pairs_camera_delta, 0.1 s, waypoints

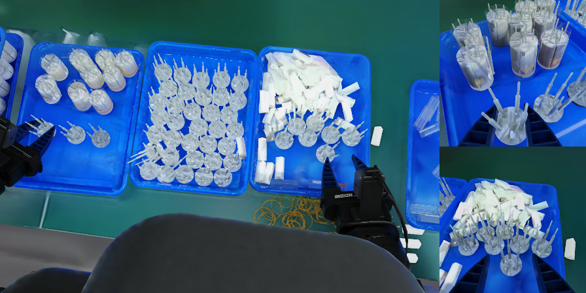R 233 33 839, -9 -74 67, 100 -10 2, 46. L -368 -38 917, 43 -60 68, 86 49 -11, 28. Camera 931, 0 -22 -98

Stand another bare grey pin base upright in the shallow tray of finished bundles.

R: position x=-1 y=+0 z=+0 rotation rx=+0.1 ry=+0.1 rz=+0.0 grip=+1 | L: position x=+0 y=-2 z=+1 rotation rx=+0.2 ry=-0.1 rz=+0.0 grip=-15
